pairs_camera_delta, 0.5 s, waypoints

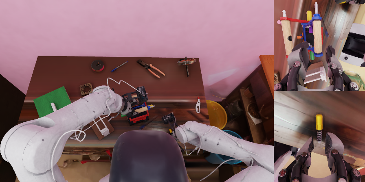R 217 261 1087, -9 29 95, 91 -37 20, 24. L -10 91 936, 49 22 84, 29 87 -40, 34. Camera 1111, 1 -45 -90

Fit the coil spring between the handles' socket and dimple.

R: position x=+0 y=+3 z=+10 rotation rx=+0.0 ry=+0.1 rz=+0.0 grip=-24 | L: position x=+0 y=+0 z=+0 rotation rx=+0.0 ry=+0.0 rz=+0.0 grip=+1
